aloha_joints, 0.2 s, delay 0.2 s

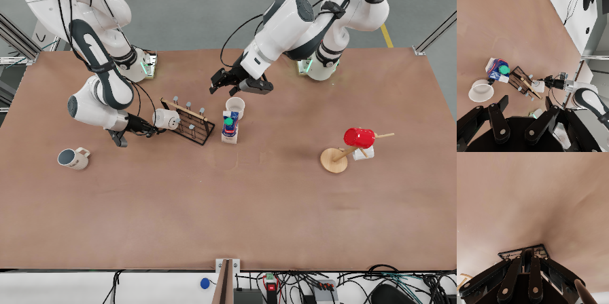R joints 16 10 -1 -142 46 138 24, 401 -333 83, -18 43 -89, -75 -64 -15, 17. L joints -24 -1 -30 -126 -41 152 -41, 377 -9 338, 9 -61 -79, 32 -73 61, 88. Camera 823 31 938, -34 -2 -94, 0 100 -2
[-0.415, -0.018, -0.520, -2.193, -0.712, 2.661, -0.713, 0.99, 0.285, 0.167, -0.026, -2.484, 0.805, 2.415, 0.426, 0.19]

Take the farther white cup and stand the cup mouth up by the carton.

[-0.318, 0.234, -0.494, -1.808, -1.074, 2.411, -0.029, 1.00, 0.268, 0.068, -0.087, -2.436, 0.663, 2.266, 0.534, 0.00]
